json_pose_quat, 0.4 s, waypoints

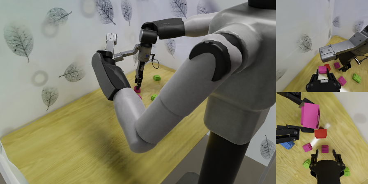R 523 -69 46, 11 14 -98, 78 -63 0, 58. L 561 43 121, 52 -56 -64, -74 -67 0, 31. Camera -182 620 632, 60 -59 -54, -70 -71 0
{"right": {"position": [0.523, -0.069, 0.046], "rotation": [0.038, -0.898, -0.430, -0.081], "gripper": 0.058}, "left": {"position": [0.561, 0.043, 0.121], "rotation": [0.169, 0.829, -0.367, 0.388], "gripper": 0.031}}

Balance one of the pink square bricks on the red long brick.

{"right": {"position": [0.523, -0.068, 0.046], "rotation": [0.039, -0.898, -0.430, -0.082]}, "left": {"position": [0.554, 0.019, 0.116], "rotation": [0.166, 0.827, -0.373, 0.387], "gripper": 0.026}}
